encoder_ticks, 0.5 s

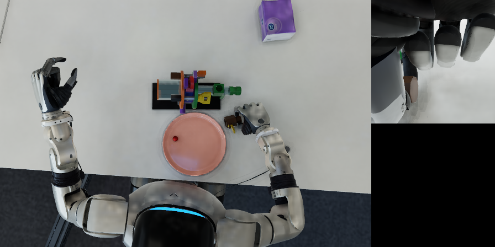R joints -3 -51 24 2 -38 -9 15, 273 -155 19, -9 25 -96, -93 -36 -1, 19, tips -11 -82 123, -12 -113 123, -1 -82 78, 13 -84 74, 29 -88 66. L joints 11 38 27 -25 -2 16 2, 305 279 265, 80 -60 3, 49 67 56, 24, tips 21 72 133, 19 108 131, 20 80 83, 32 82 74, 44 86 63. Camera 132 -11 899, 12 2 -99, 13 -99 0
2016,1471,2316,2071,1614,1948,2214,19,-11,-82,123,-12,-113,123,-1,-82,78,13,-84,74,29,-88,66,2177,2481,2353,1760,2028,2225,2074,24,21,72,133,19,108,131,20,80,83,32,82,74,44,86,63

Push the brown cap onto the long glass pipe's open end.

2016,1430,2283,2009,1660,1966,2281,0,-11,-82,123,-12,-113,123,-1,-82,78,13,-84,73,29,-88,66,2177,2481,2353,1760,2028,2225,2074,26,21,72,133,19,107,131,20,80,82,32,82,74,44,86,63
